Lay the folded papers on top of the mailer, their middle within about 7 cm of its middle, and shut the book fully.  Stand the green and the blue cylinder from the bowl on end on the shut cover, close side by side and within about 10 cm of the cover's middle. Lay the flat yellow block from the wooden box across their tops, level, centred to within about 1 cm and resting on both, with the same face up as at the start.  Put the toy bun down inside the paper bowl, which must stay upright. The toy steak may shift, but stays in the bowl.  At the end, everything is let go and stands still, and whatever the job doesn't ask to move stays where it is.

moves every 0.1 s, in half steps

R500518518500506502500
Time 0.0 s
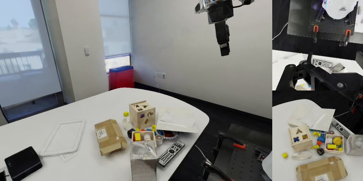C521 R580520380523596481446496416088e643443305

R502538534500514504500
R503574568500526506500
R507602594500536508500
R509624614498544510500
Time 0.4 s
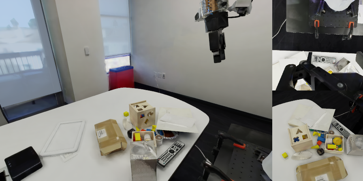C521 R580529388516597479437494423088e639441309

R511636624498548508500
R509640628496550508500
R505640628496552510500
R503640628496552510500
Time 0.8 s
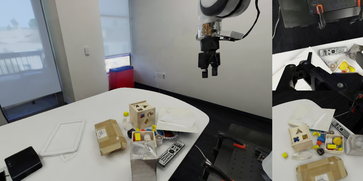C521 R582550406504597476421489440088e627436324

R503636634496554510500
R505636638496552508500
R507640642496550508500
R513648638496548508500
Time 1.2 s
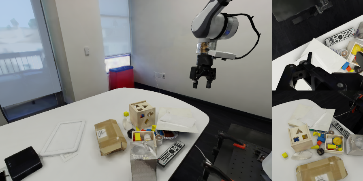C521 R582569423490597476408482464088e613436345

R517656634498546508500
R525666622498546508500
R531672610498544508500
R535676592500542508500
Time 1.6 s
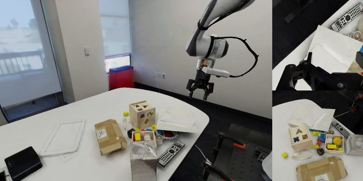C521 R585592437479595478403477489088e598446367

R535676578500542510500
R534666562500538510500
R532652552500534510500
R526628544502528508500
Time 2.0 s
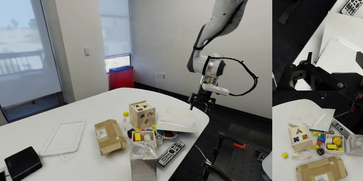C521 R592616443472594482404473509088e594461385

R520608542504524508500
R512582538504518506500
R508562534504514506500
R502536528504508504500
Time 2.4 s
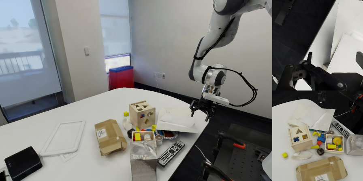C521 R595629445468593484406471518088e596470393

R498518524504504504500
R496506522506502502500
R494502518506502502500
R494500516504502502500
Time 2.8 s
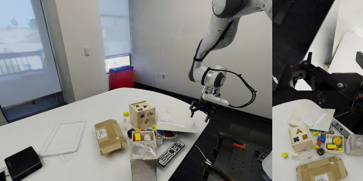C521 R595630447468593485406471519088e596472395

R496502514
R498502512
R500502508
R502502504
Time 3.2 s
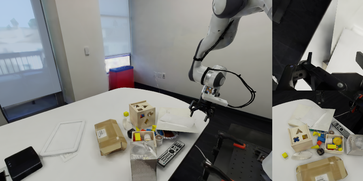C521 R594630448467593486407470519088e596472395

hold
hold
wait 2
R492520496
R484540492498498502500
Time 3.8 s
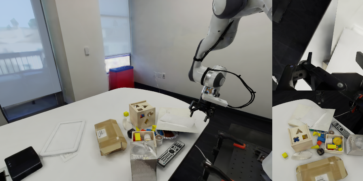C521 R594631448466593486407469519088e596473396

R480554490496498502500
R482562492494498502500
R490556498
R496548502
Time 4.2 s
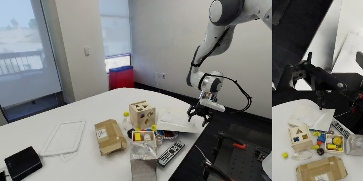C521 R591639446466593484407469519088e596479399

R500540506
R502534506
R502522506
R502516504
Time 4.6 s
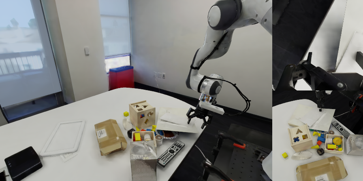C521 R591642447465592484407468519088e596482400

R514516502
R526516502
R538518502
R548518502
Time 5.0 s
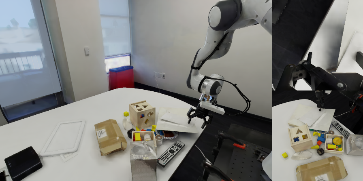C521 R592643448465592485407468519088e597483401

R550518498
R550518494
R540496490
R530476488496498496500
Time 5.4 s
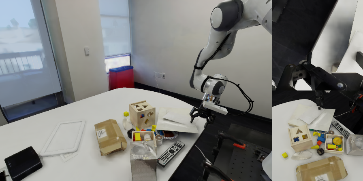C521 R597643450464592486408467520088e600483402

R522458486494498498460
R514440484494500500460
R508436484490508512460
R506436480486518522460
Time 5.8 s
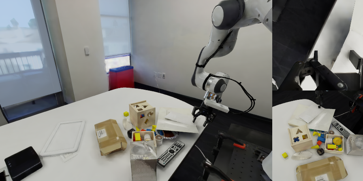C521 R598640451462592487409465522062e601481401

R504440480482528532463
R506440484482538540472
R502444490482538540481
R496446494484536538490
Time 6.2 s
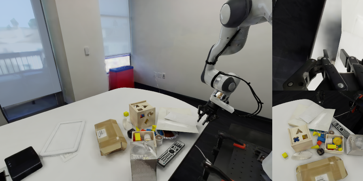C521 R601635449445583488421453538030e610480401

R488452498488528532500
R484456500490522526500
R482464498492514516500
R484470498494508510500
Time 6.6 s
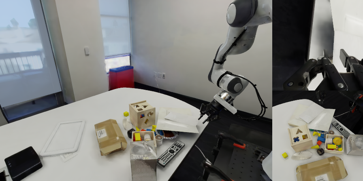C521 R601633450435576492431446547030e616480401

R484472496494504506500
R486474496494504504500
R488474494494504504500
R490474494494504504500
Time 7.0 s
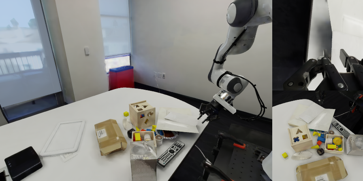C521 R600632450434575492432445549030e616480401

R492476494496502504500
R496480494
R500488490
R504494488
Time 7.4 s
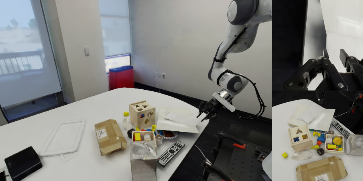C521 R598629450433574493433445550030e616479401

R506500490
R506502492
R504502496
hold
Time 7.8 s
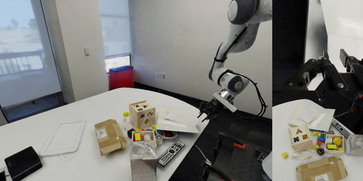C521 R599629449433574492434445551030e616478400

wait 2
R502506506504498508500
R504510512508498516500
R508520524516500528500
R512532536522502538500
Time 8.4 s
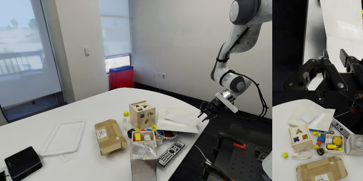C521 R599628449428569493437439548030e619480401

R510540544524506542500
R506546548524506542500
R500546548522506536500
R494542548520506532500
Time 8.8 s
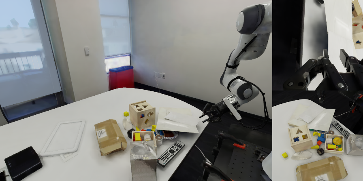C521 R602631451416555499450425542030e629488403

R476542544516506522500
R460544540512506514500
R454542534510506510500
R452538530508504506500
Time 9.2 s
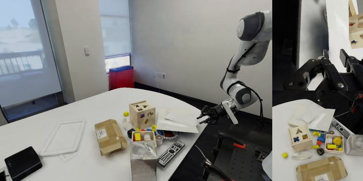C521 R598634453413549501456420540030e632495405

R468532526506504504500
R482528524506506502500
R488516528506506500470
R488506530506506500470
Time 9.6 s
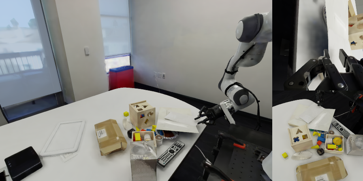C521 R595635454412548501456419539022e631496405

R486494532506506500473
R484484532506506500482
R480472532504506498491
R480466530502506496500
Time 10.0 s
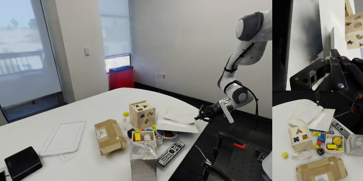C521 R594632457412547501457418538002e630494405

R470446530496506488500
R462426532490506478500
R456404534486506470498
R454388530484504464498
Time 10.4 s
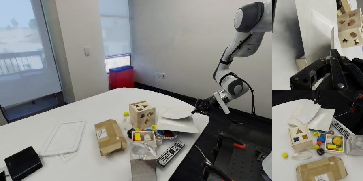C521 R589621462415553500451423542002e624484402

R458368514482506460498
R466354500480508458498
R474354488480512460498
R482358482480514464498
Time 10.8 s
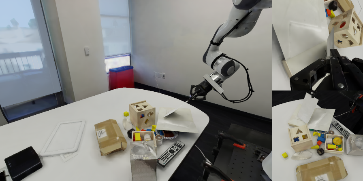C521 R582600465426568495439438549002e614466392

R488380480484514468498
R492400480486514472498
R496428484490512478498
R498450488492510482498
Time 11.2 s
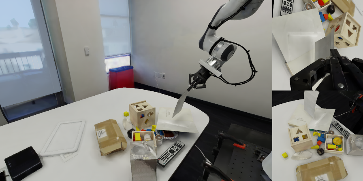C521 R580583463435575493435449556002e610453381

R502476494496508488498
R504494498498506490498
R506506502500504492498
R504510504500504494498
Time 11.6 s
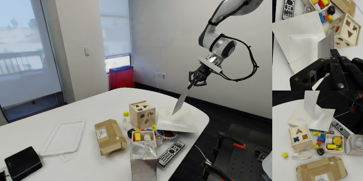C521 R580580461436577492435452558002e609451377

R504508508500504494498
R502508508502502494498
R500506508
R500504506
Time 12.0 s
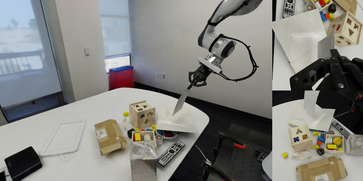C521 R580581462438578493434453559002e609451377

R500502504
R502502502
hold
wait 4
R474494496498502500498
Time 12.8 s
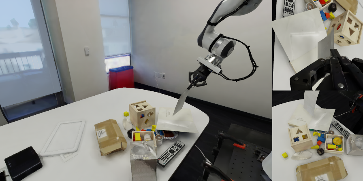C521 R580581462438579493434453559002e608451377

R450484492498506500498
R404468487496510498498
R366452481494514496498
R336436475494518496498
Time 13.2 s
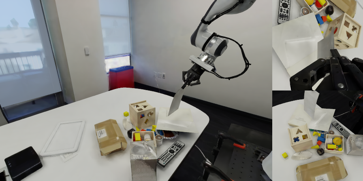C521 R567578461441580493435457562002e605449374

R324430469494520496498
R324430465496522498498
R328432465494524498498
R330444465496524500498
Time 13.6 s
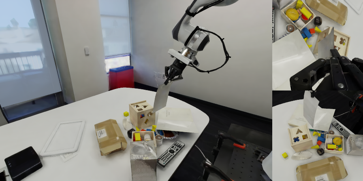C521 R539569457443582496439461569002e598446367

R330452467496524500498
R328468469496524502498
R324476473498524504498
R320490479500524506498
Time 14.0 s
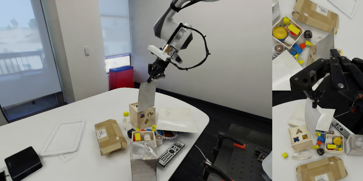C521 R513563451445583501445463575002e591445363

R316504485500524506498
R314524487500522506498
R312540491502522508498
R310552493504522510498
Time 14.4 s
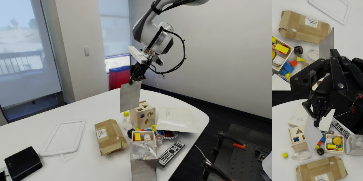C521 R487564446444583509453460579002e581450363

R310558495506524510498
R312562497506524510498
R316562497506522510498
R340572501504520510498
